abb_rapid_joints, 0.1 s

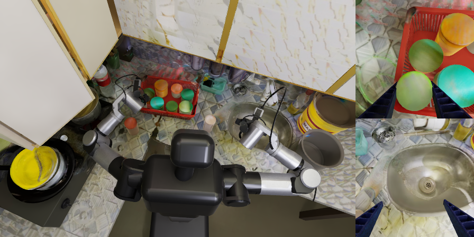R joints -3 -92 -24 -145 -65 90 -12, 358 -373 207, 63 -27 -73, -39 -92 0, 103. L joints -51 62 -24 -105 49 82 48, 539 276 143, 64 1 -77, 1 -100 0, 55. Camera -193 20 1269, 47 1 -88, 5 -100 1
T_ROB_R: MoveAbsJ [-3.3,-91.7,-23.7,-145.4,-65.5,89.7,-12.2], vmax, fine, tool0;
T_ROB_R: g_MoveTo 102.9;
T_ROB_L: MoveAbsJ [-50.5,61.8,-23.5,-104.9,49.4,82.0,48.1], vmax, fine, tool0;
T_ROB_L: g_MoveTo 55.4;

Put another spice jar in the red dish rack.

T_ROB_L: MoveAbsJ [-49.9,61.5,-23.8,-105.0,48.8,81.4,48.1], vmax, fine, tool0;
T_ROB_L: g_MoveTo 14.4;
